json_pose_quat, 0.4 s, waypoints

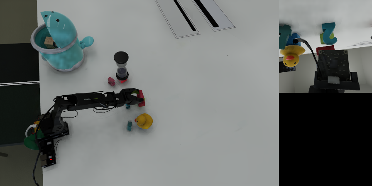R 247 4 71, 91 3 -41, 2 99 12, 19. Camera 148 -200 523, 21 43 -88, 94 -34 6
{"arm": {"position": [0.247, 0.004, 0.071], "rotation": [0.540, 0.042, 0.840, 0.044], "gripper": 0.019}}

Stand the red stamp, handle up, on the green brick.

{"arm": {"position": [0.249, 0.009, 0.065], "rotation": [0.544, 0.035, 0.837, 0.051], "gripper": 0.000}}
